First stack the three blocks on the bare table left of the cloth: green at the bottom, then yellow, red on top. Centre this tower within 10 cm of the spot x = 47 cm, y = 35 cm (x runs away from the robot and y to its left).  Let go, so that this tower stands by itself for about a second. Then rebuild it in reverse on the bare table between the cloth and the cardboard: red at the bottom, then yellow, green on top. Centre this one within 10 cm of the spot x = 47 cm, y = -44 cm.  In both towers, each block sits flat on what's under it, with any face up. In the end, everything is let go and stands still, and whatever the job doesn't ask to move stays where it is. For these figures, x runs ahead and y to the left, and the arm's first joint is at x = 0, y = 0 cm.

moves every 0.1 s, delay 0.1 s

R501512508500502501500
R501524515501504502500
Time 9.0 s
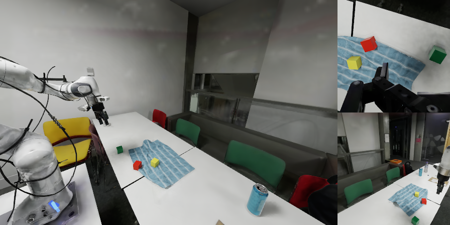C518 R384593438521598496420520557088e324511332

R502535523502507504500
R502542528502510506500
R503544530502512507500
R503544531503513508500
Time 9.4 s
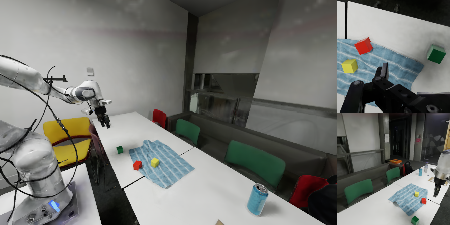C518 R385600442520598496422518560088e327509336

R502544532503512508500
R502543533503511507500
R501540533502510506500
R501539535502510506500
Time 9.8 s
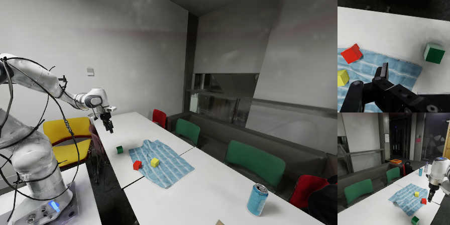C518 R386614449513599497428512568088e335505348

R501539537502510506500
R502538536502509506500
R504539536502510506500
R505540535502511506500
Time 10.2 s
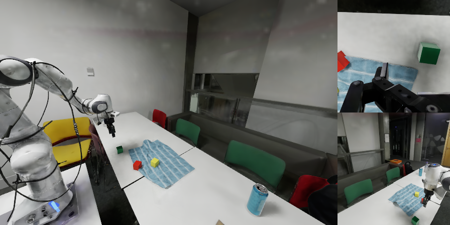C518 R385627457507600498434506575088e345503361

R506541535502510506500
R505541535502509505500
R504529528501507504500
R504527526501504502500
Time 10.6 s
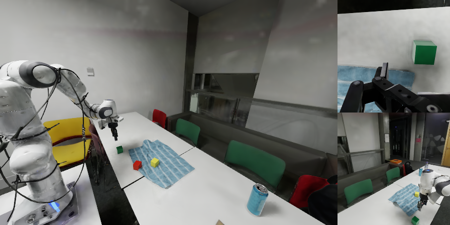C518 R386639464501600499441501581088e356505373

R504524525
R504523523
R503517519
R503516516
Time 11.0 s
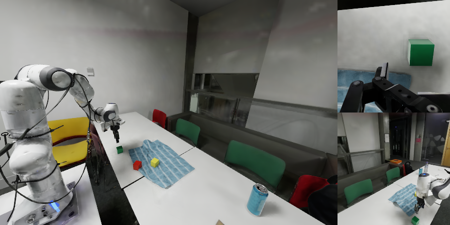C518 R387645468500600499443501582087e363507380

R504514514
R505513513
R505512512
R505511511
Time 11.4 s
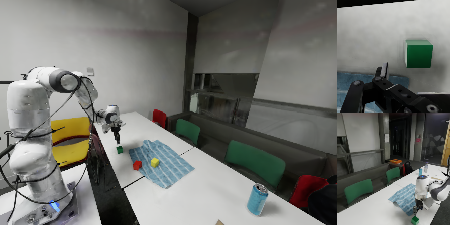C518 R386650471500600499443500582087e368509384

R504510511
R504509511
R504509511
R504506510
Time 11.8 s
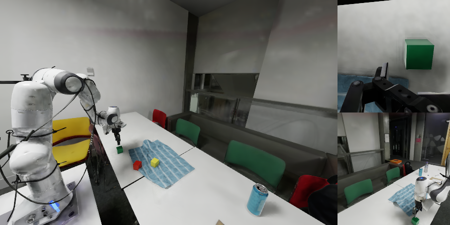C518 R387653472499600499443500582087e370511386

R503504509
R503501508
R503500507
R504499507
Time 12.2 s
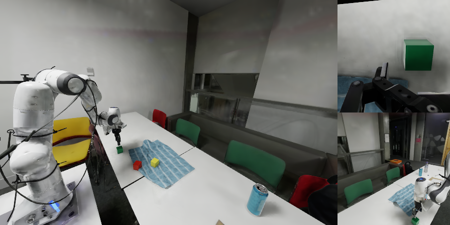C518 R387655472499600499443500582087e372512387

R504500507
R503500506
R502501504
R501501502
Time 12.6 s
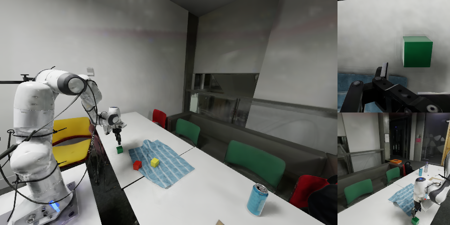C518 R388655474500600500443500582087e372512388

hold
hold
hold
hold
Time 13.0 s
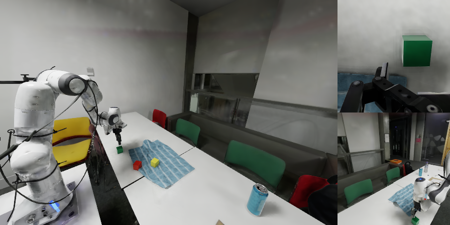C518 R388655474500600500444500583087e372513389

hold
R499512500
R498525501
R497535502500501501500
R496538502
R497535502
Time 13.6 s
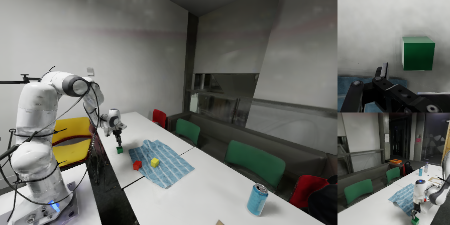C518 R387660474501600500444500583087e374515391

R498523503
R499517504
R500513504
R501511503
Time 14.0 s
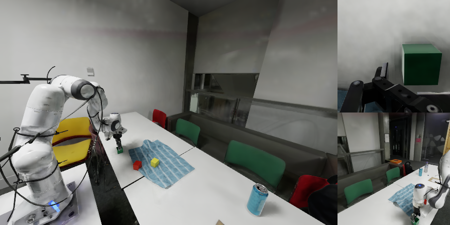C518 R387669474500600500444500583087e378519397

R501511502
R500511501
R500510501
R500510502
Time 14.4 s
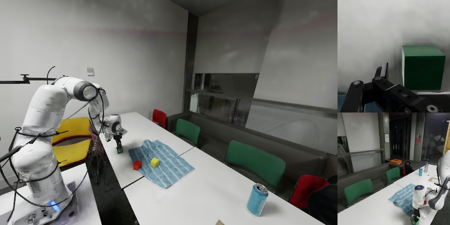C518 R387672474500600500444500583087e379521399

R500508502
R500506502
R500503502
hold
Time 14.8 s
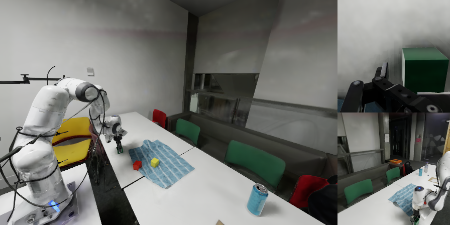C518 R387674474500600500444500583087e380522400

hold
hold
hold
R501500500500500500460
R501500500500500500460
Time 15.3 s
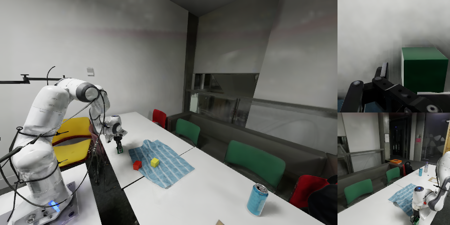C518 R387674475500600500444500583086e380522401

R500500500500500500460
R500499500500500500460
R500499500500500500460
R500499500500500500460
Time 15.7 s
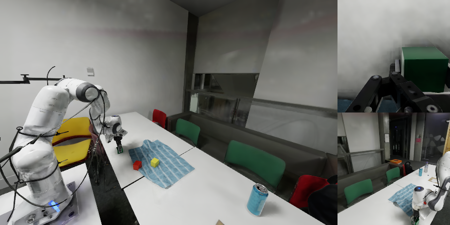C518 R387674475500600500444500583053e380522401

R500499500500500500460
R500499499500500500460
R500485499500500500460
R500471500
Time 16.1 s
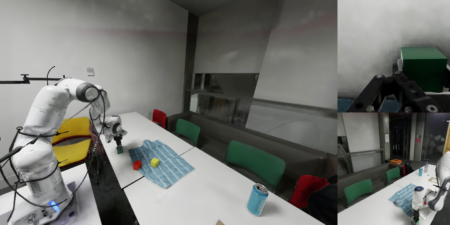C518 R387674475500600500444500583050e379522400

R499458501
R499448501499498500490
R498447506498495500490
R498450511498493501490
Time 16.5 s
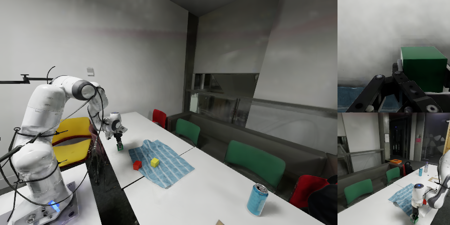C518 R387666478501600502444499583050e377519397

R496465521498492501490
R495480529498492502490
R494503530498492503490
R494521529498492503490
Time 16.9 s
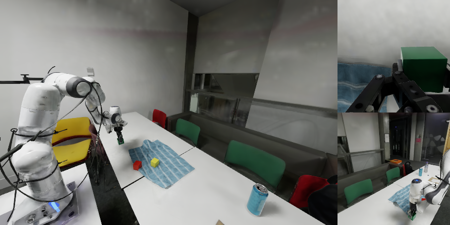C518 R387655485503600502440500580050e374516394

R495535521497492503490
R498540514497493502490
R500538510498495502490
R501525508499496501490
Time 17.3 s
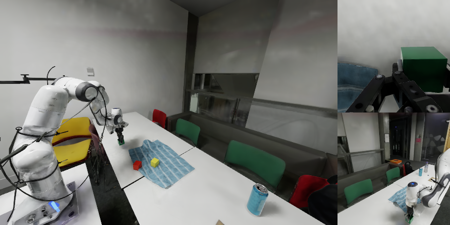C518 R385663490501600500435500576050e378522401

R502519506
R502514505
R501512504
R501511504
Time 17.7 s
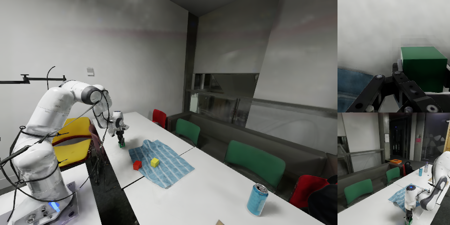C518 R385670491500600500434500575050e380526405

R500511503
R501510503
R501510503
R501510503
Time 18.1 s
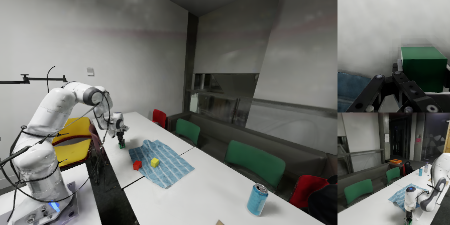C518 R385673491500600500433500574050e381528407

R501507503
R500504503
R500502503
R500502502
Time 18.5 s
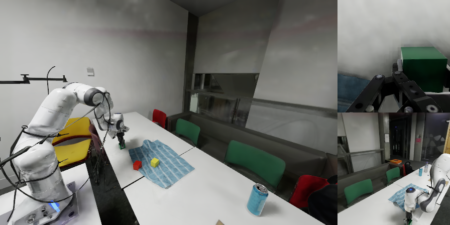C518 R385674491500600500433500574050e381529408

R500502502
R500502501
R500502501
R500502500
R500502500
R500502500
R500502500
R500502500
R500502500
R500502500
R500502500500500500538
R500502500500500500538
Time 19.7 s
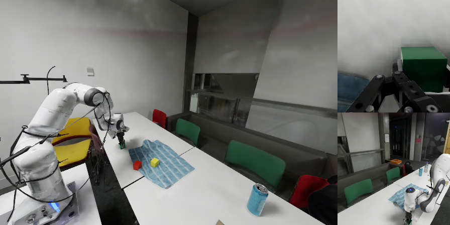C518 R385674492500600500433500574050e381529408

R500502500500500500538
R500500500500500500531
R500481500500500500522
R501464500500500500513
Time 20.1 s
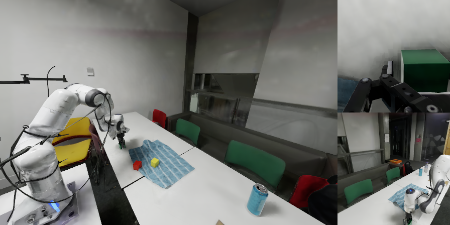C518 R385677492500600500433500574079e381530409

R503452497
R505444490
R514448480
R522455471498497501500
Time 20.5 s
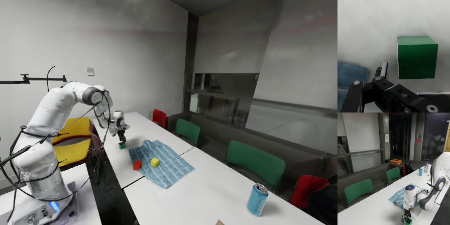C518 R387667495501600502434499575088e380527406

R529467461498495502500
R532477456497494502500
R530482455497494502500
R529486456497494502500
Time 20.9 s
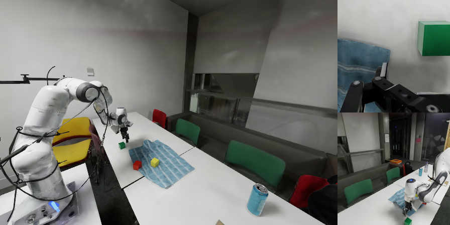C518 R398660490502600502432500573088e381522399

R528487457498494502500
R527487459498495503500
R528487460499495502500
R530488460499494502500
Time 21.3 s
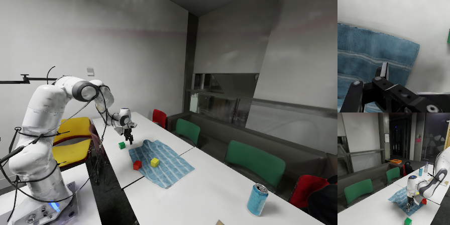C518 R410659481502600501430501571088e383519394

R528488462499494502500
R529489462500494502500
R530489462500494502500
R529489463500495502500
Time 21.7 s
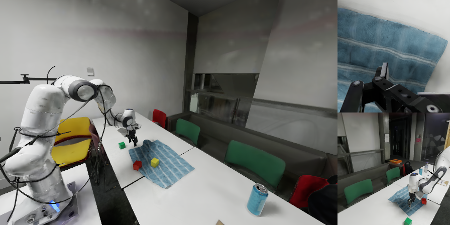C518 R421658473501600500427501568088e386518390

R530489463500495502500
R530489463500495501500
R528489464500494501500
R529489464500494502500
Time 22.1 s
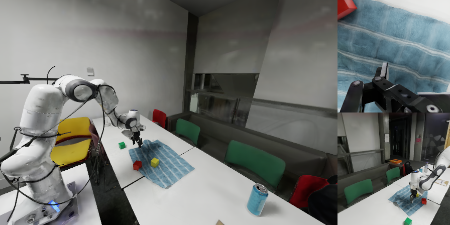C518 R434657465501600500424501566088e389518386

R529489464500494502500
R529490465500495502500
R530489466500495502500
R531489468500494502500
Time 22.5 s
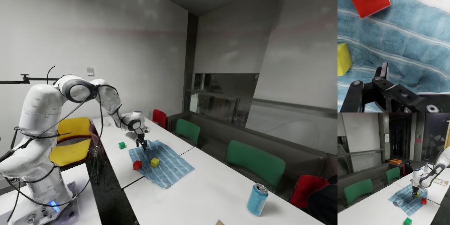C518 R445657456501600500422501563088e391518383

R530489471501494502500
R530489471500494502500
R530490472500494503500
R530492472500494503500
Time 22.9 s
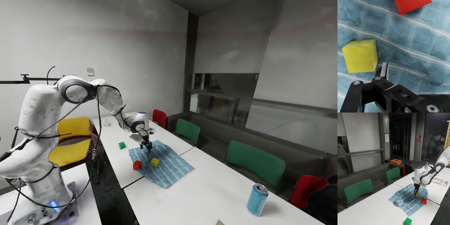C518 R456656447503600500420502559088e393518379

R531494473500494504500
R520496481500495504500
R518498483500497504500
R515499486501497504500
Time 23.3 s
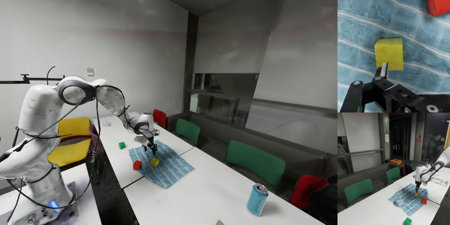C518 R467655440503600499418503556088e396519377

R514499486501498504500
R510498489501498504500
R508500490501498504500
R505501492500498504500
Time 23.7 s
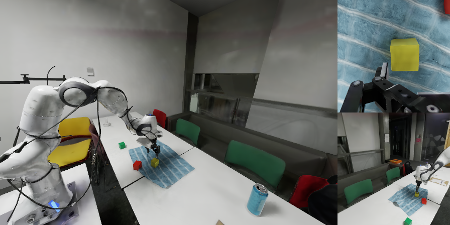C518 R472656436503600500417503556088e399520376

R504502493500498504500
R503502494500498504500
R503502494501498503500
R503502493501498503500
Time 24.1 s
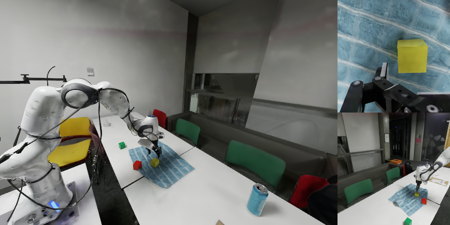C518 R475658435502600499417502556088e401521376

R503501493501498503500
R503500494501498503500
R501499496501498503500
R500497498501498502500
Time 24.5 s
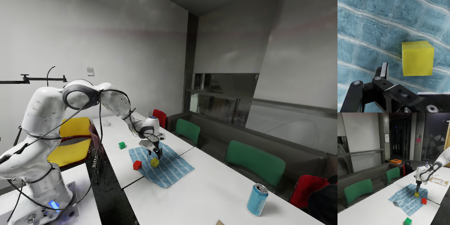C518 R476659433502600499417502556088e402522376

R498496498501498502500
R497495498501498502500
R497495498501498502500
R497495498501498502500
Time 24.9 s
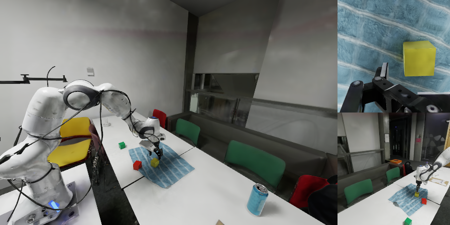C518 R477660433502600499417502556088e402523376

R497495498
R497495499
R496495499
R496496500
